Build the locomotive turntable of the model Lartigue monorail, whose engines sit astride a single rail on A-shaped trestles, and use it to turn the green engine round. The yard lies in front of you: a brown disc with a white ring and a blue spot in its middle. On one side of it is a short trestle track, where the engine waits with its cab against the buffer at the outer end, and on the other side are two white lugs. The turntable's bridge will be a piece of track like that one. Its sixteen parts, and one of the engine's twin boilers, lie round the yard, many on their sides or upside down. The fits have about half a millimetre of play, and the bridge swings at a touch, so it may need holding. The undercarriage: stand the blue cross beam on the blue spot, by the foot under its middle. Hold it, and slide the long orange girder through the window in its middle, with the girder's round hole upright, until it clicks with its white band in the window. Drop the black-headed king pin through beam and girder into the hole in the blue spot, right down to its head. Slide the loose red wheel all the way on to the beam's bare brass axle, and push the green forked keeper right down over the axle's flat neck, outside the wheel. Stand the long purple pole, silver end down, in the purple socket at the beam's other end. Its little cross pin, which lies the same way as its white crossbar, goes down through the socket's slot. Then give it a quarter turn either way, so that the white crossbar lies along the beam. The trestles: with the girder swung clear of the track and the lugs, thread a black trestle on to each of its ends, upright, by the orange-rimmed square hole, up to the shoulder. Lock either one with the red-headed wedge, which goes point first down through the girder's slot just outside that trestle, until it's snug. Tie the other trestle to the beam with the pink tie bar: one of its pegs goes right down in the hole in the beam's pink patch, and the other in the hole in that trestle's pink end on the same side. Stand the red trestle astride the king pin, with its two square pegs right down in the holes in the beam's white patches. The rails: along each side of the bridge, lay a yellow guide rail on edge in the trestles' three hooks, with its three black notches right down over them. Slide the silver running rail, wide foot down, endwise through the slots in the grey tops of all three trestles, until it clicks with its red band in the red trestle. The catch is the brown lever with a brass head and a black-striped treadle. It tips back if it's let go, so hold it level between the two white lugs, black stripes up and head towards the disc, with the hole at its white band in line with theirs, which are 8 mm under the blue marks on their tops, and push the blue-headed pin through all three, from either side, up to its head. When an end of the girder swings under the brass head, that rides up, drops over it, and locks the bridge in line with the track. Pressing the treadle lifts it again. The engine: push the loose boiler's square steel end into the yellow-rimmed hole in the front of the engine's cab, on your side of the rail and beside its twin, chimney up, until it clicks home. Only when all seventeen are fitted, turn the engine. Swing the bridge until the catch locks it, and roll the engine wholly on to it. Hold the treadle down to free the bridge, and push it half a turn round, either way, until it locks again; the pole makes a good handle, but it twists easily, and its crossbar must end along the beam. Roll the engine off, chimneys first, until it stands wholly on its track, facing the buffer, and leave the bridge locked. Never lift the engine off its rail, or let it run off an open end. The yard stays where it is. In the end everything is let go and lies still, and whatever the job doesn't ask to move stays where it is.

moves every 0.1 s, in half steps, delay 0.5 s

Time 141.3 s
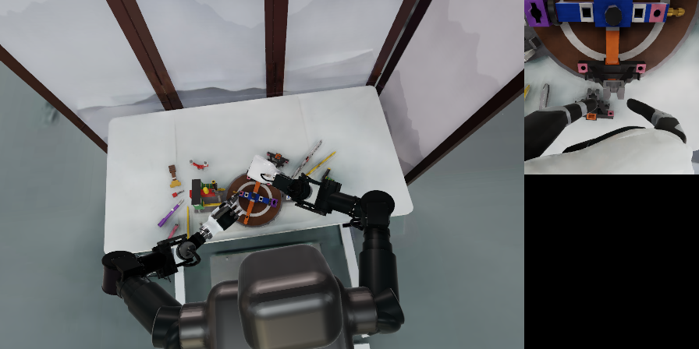C569 R495783359503598521405497530025e578724306 L476770334547432556519570569027e400733266

R520514489486516502500
R522516489484516501500
R520518489486516502500
R522520491486516502500
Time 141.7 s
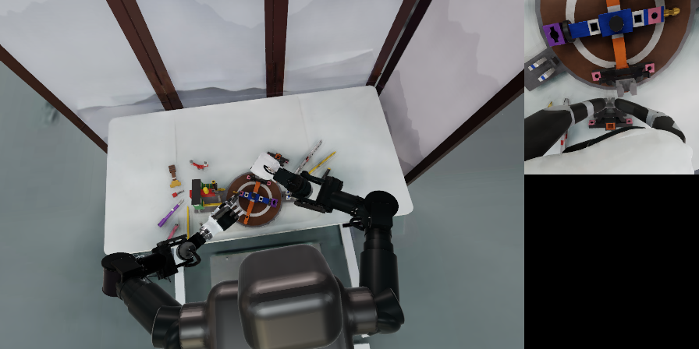C569 R498781357503600506411499545008e579724306 L476770334547432556518570569027e400734265

R522520487484516501500
R517514495490512500500
R517516495491510503500
R520518491488514502500
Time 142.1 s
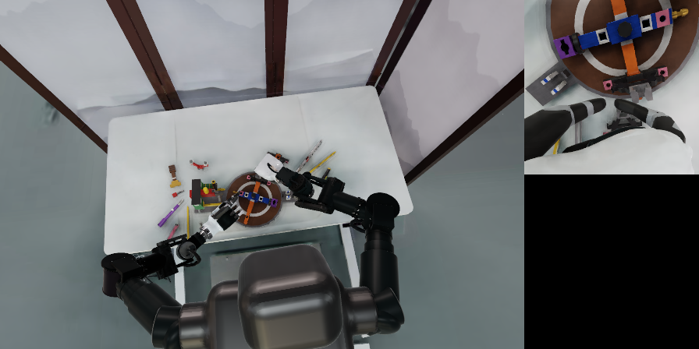C569 R501784355501600496416503555008e580726305 L476770334547432556518570569027e400734265

R522522489486518502500
R513516494489512502500
R513518492488512500500
R516520490486516502500
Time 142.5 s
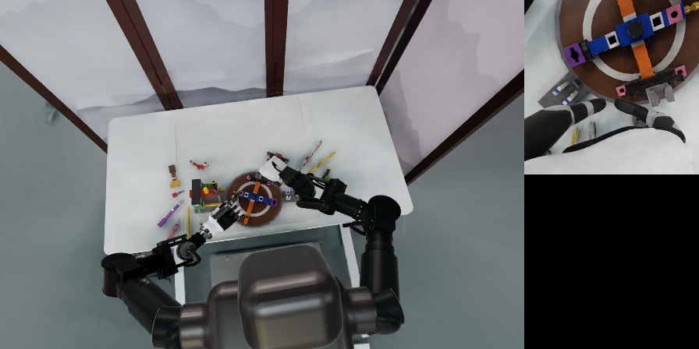C569 R505787353499599487422507562008e581728304 L476770334547432556518570569027e400734265

R516524486485516504500
R512526486483516503500
R512528486482518501500
R506524487484516501500
